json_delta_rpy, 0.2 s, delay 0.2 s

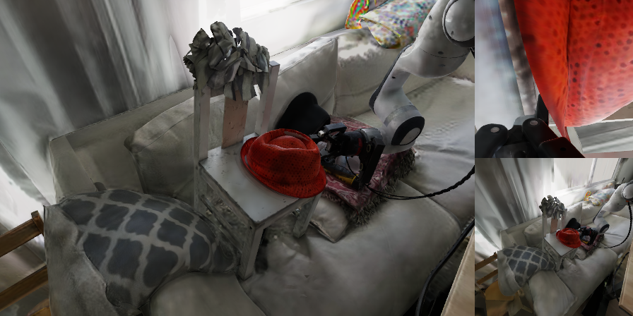R 568 -49 253, 54 83 16, -1 -18 98, 64. Camera 250 559 828, 53 -51 -67, -73 -68 -6

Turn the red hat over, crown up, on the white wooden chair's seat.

{"arm": {"position": {"x": 0.2, "y": 0.3, "z": 0.1}, "grip": 0.75}}
